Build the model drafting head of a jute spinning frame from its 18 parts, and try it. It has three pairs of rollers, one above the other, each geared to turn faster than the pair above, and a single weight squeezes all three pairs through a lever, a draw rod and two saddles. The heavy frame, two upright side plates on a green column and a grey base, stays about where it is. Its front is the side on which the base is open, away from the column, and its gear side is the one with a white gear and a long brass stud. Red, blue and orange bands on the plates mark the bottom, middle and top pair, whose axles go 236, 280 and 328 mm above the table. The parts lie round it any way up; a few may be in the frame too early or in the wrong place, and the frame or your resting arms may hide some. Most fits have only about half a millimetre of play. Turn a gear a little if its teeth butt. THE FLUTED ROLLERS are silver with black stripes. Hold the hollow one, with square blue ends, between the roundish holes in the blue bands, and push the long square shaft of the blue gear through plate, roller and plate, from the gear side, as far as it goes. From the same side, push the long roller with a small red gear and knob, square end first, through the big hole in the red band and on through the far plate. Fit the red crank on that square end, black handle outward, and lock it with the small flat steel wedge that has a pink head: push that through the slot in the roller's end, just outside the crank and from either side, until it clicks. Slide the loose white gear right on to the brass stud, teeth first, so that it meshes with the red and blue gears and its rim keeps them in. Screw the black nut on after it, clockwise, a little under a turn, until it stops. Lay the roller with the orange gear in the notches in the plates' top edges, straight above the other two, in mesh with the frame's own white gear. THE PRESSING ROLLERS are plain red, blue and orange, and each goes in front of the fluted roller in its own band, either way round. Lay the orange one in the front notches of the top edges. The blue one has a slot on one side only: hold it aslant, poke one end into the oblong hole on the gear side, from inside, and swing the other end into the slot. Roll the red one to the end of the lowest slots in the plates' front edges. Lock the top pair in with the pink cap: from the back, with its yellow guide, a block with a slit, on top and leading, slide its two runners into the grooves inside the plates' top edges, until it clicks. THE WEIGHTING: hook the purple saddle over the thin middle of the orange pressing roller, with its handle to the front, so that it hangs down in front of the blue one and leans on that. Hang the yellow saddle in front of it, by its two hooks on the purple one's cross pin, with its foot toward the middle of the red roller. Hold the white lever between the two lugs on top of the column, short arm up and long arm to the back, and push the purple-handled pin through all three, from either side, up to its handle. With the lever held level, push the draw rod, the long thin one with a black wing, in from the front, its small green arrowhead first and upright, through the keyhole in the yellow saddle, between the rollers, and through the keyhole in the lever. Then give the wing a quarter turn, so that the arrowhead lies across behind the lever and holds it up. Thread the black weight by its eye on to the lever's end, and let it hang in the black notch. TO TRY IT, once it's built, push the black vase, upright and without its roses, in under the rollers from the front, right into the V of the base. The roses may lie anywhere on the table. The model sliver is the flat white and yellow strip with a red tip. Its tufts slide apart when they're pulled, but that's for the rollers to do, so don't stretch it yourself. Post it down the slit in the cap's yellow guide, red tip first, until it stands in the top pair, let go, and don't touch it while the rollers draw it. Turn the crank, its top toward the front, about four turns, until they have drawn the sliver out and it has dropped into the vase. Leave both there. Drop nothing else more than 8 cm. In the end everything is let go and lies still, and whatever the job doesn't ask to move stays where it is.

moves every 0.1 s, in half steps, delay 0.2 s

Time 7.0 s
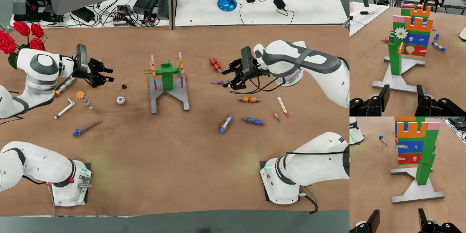C567 R556727389426567504498493600064e638626288 L425719393582556512520492402035e358628278

R517550465501472473500 L405514433479496509500
R515536474499478480500 L430508447482498507500
R516532476499478480500 L430510447482498507500
R519532476499476477500 L426516445481498508500
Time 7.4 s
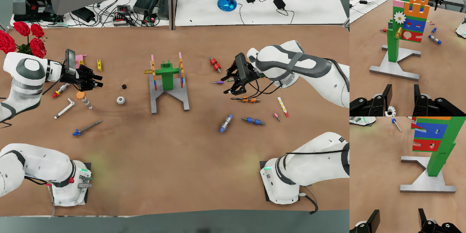C567 R556734385434575497486492599064e636626290 L413722387580559510522486404034e357629273

R521536475500474474500 L413522439478496511500
R517526483499480480500 L431514448482496510500
R517526483498480478500 L430514447481496508500
R520530483498480476500 L427518444479496509500
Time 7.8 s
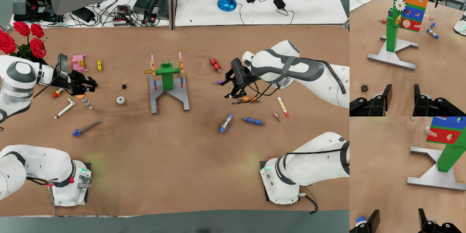C567 R558739382442581491475492596064e634626292 L403726383579561507524479405034e358630271

R523534481498476473500 L415526438476496512500
R518526485498484478500 L431518448479496509500
R517524486496484477500 L431522448479496509500
R520524486498482476500 L427528446478496511500
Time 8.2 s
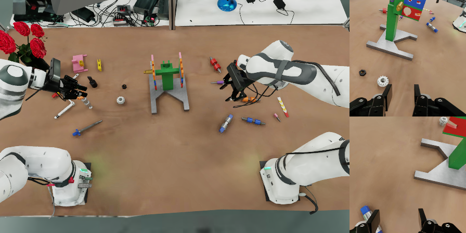C567 R559744379451586487464493593064e632626293 L393730378577564504527474407034e359630270

R521526485497480471500 L416536443473496512500
R519520489496486477500 L432528453476496509500
R519522489496486477500 L429534452475496510500
R523526486497484474500 L427542449472496510500
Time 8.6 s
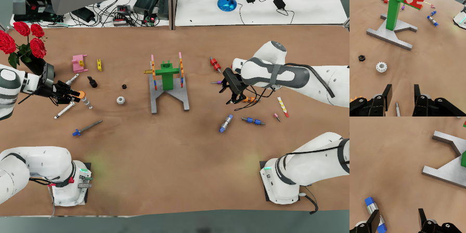C567 R559748377460590484454495589064e630626295 L384734373575566502530469410034e359630270

R526530484498482470500 L417550444469496513500
R521522488498486476500 L433540454472498510500
R521522488498486476500 L432542455472496510500
R524524488498484473500 L428546454471498511500
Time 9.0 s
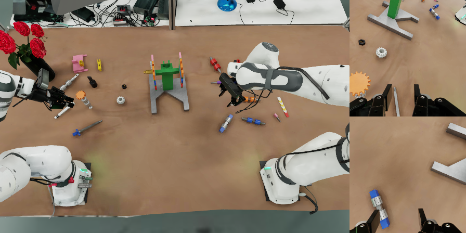C567 R561752375470594482445498584064e628626297 L376740369573569498534463414034e360629273

R525528487498482470500 L417552450468496511500
R521520491498488476500 L430540459472498510500
R521524491500488474500 L430544459472498510500
R525526490500484472500 L430550457472498510500
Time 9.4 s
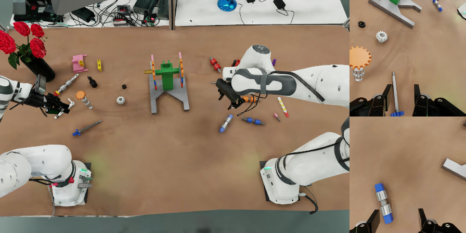C567 R562756372480596481438503578064e626626299 L368747364571571494537456418034e359628278

R525532487500482469500 L422560453471498511500
R521524491500488474500 L434548461475498510500
R521524491500486474500 L437558462475498510500
R522526492503484472500 L437566462473498512500
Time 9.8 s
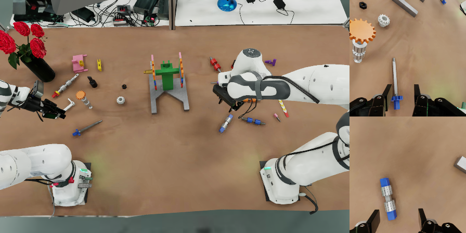C567 R563760370491598480431508572064e623626302 L361754360569572489540450423034e358627286

R524528491501482470500 L436572457472498513500
R519520492502488475500 L445556462476500509500
R518520493502488475500 L453552466478500508500
R520520496502488475500 L462546469481502508500
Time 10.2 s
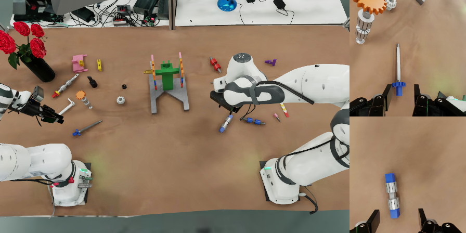C567 R565765368502598481425514565064e620627304 L356764357567573485544445429034e356627296

R520520496502486475500 L466544471482502507500
R519518497504488476500 L469540472485502507500
R517510499502492480500 L472528476487502506500
R517510502503496482500 L481522480488502505500
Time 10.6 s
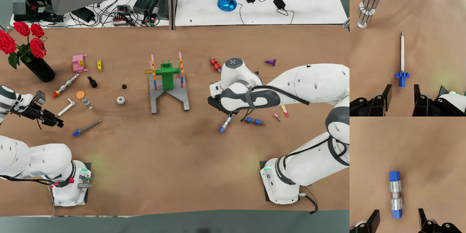C567 R566769367511598483422519559064e618628307 L353770354565573481546442433034e355627304

R518510503503498485500 L487518482490502503500
R519510505503498485500 L492518484493502504500
R519512505503498485500 L494518484493502504500
R518514503504498486500 L498518486493502504500
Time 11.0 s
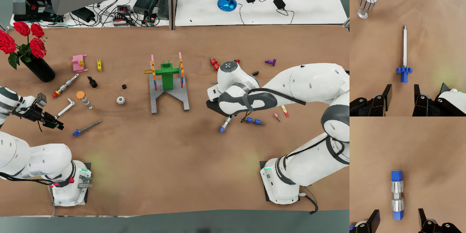C567 R566771366515597483420522556064e616628309 L352773353564574479547440435034e354628308

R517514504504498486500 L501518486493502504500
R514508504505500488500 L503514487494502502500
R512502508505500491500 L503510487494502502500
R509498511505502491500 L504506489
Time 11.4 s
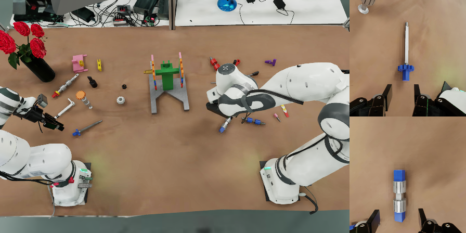C567 R567774365519597483420525554064e615629310 L352775352563574478548440436034e354628309

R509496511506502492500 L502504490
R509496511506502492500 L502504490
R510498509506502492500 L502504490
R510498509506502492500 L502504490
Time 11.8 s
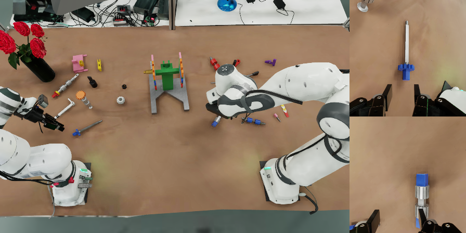C567 R567774365519597483420525554064e614629310 L352776352563574478548440436034e354628310

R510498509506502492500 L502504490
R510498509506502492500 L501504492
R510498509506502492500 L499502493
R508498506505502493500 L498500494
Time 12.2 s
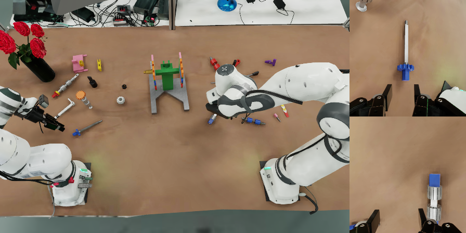C567 R568774365520597484420525554064e614629310 L353776352563574477547440436034e354628310

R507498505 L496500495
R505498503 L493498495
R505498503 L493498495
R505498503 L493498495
